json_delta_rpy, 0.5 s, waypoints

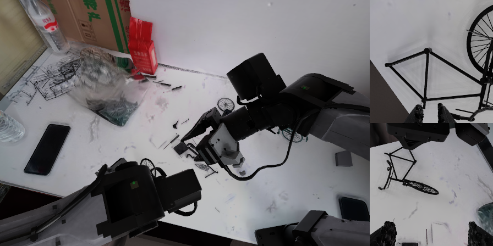R 224 -141 191, -9 77 -64, 70 50 51, 54. L 154 -8 80, 23 13 -96, 60 -80 4, 13. Camera 78 -73 576, 48 -14 -87, -15 -99 7

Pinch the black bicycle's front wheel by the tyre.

{"right": {"position": {"x": 0.2, "y": -0.2, "z": -0.3}}, "left": {"position": {"x": -3.2, "y": 0.9, "z": 19.0}, "rotation": {"roll": -1.3, "pitch": 0.0, "yaw": -0.4}, "grip": 0.15}}
